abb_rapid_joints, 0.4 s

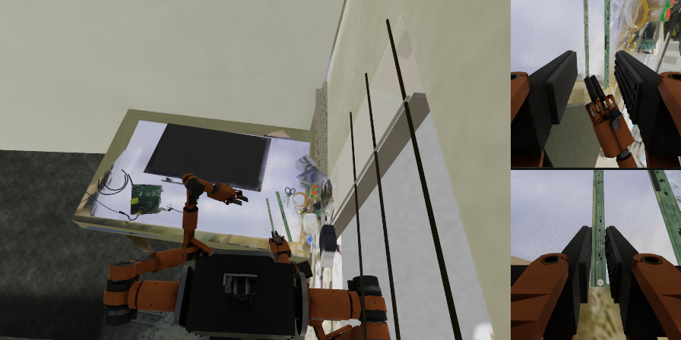R joints 87 -91 -113 -110 -13 58 12, 389 -117 19, 75 15 -64, 20 -98 0, 11. L joints -117 -114 111 -114 -22 120 -55, 471 47 218, 13 -62 -78, 16 -76 63, 31. Camera -130 -39 1408, 55 2 -84, 4 -100 0
T_ROB_R: MoveAbsJ [86.7,-91.1,-113.3,-109.6,-12.6,57.7,12.3], vmax, fine, tool0;
T_ROB_R: g_MoveTo 10.5;
T_ROB_L: MoveAbsJ [-117.0,-114.4,110.8,-114.2,-21.7,120.2,-55.1], vmax, fine, tool0;
T_ROB_L: g_MoveTo 30.6;

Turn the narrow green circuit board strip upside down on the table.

T_ROB_R: MoveAbsJ [86.6,-91.1,-113.3,-109.5,-12.5,57.6,12.3], vmax, fine, tool0;
T_ROB_R: g_MoveTo 26.0;
T_ROB_L: g_MoveTo 31.8;
